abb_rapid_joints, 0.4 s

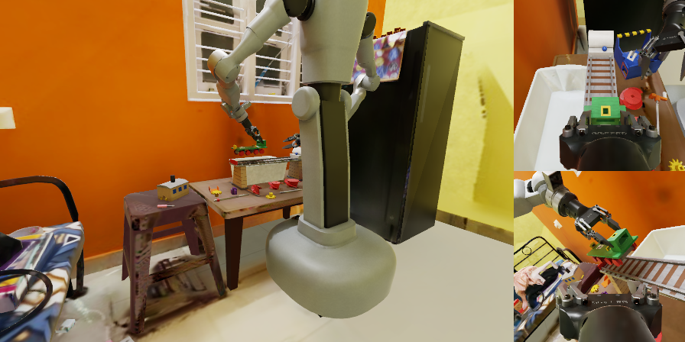R joints -46 46 -66 81 72 29 -20, 264 7 260, 39 88 -28, 65 -48 -59, 79. L joints 46 -48 18 -80 -4 9 58, 387 88 266, -4 -64 -77, -100 3 2, 48. Camera -814 885 450, 81 -53 -25, -54 -84 1
T_ROB_R: MoveAbsJ [-46.3,45.8,-65.5,80.7,72.2,29.2,-20.3], vmax, fine, tool0;
T_ROB_R: g_MoveTo 79.0;
T_ROB_L: MoveAbsJ [46.3,-47.8,18.3,-80.4,-3.8,8.9,58.4], vmax, fine, tool0;
T_ROB_L: g_MoveTo 48.0;

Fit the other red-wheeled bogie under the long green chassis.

T_ROB_R: MoveAbsJ [-49.6,47.9,-62.1,79.4,61.3,31.5,-12.5], vmax, fine, tool0;
T_ROB_R: g_MoveTo 79.8;
T_ROB_L: MoveAbsJ [45.9,-49.8,19.5,-76.3,-2.1,6.8,57.3], vmax, fine, tool0;
T_ROB_L: g_MoveTo 3.3;
